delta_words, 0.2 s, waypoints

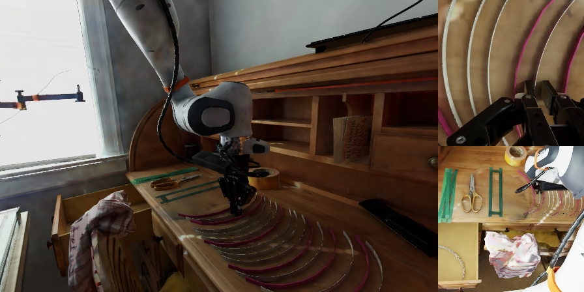R 35 303 555, -2 100 0, -61 -1 79, 17. Camera 316, -1 20 98, 100 4 0

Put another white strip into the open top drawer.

R right 3 down 5 away 1 cw 1 tipright 1 close 1
